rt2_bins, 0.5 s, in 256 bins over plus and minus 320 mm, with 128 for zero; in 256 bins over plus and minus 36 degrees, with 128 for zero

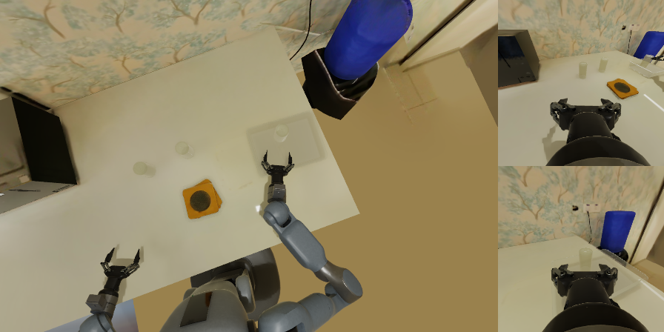R 544 -389 128, 86 -29 -41, -32 -95 -1, 96. L 294 326 157, 77 -23 -59, -28 -96 2, 103. Camera 371 -217 1273, 12 -3 -99, -24 -97 0

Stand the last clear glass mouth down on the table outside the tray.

0 134 124 124 128 127 128 18 128 128 128 128 128 128 0
